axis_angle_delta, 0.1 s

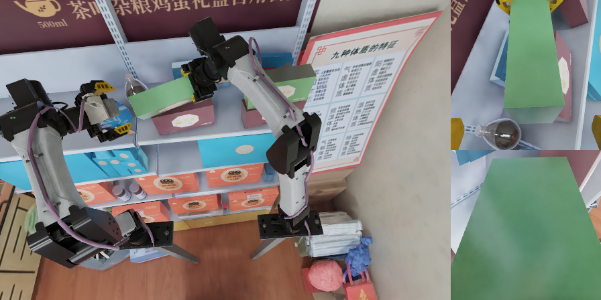R 377 44 545, 33 54 -78, -78 -31 -55, 55. L 279 232 586, 61 -66 -43, -75 -30 -59, 94. Camera -141 -37 1093, 47 -2 -88, -7 -100 -2

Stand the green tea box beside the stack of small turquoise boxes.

right position: -0.1 -0.1 0.2; rotation: 0.85 -0.31 0.43 0.5; gripper: 1.4
left position: -0.4 0.0 -0.5; rotation: -0.57 0.78 -0.24 2.2; gripper: 9.4
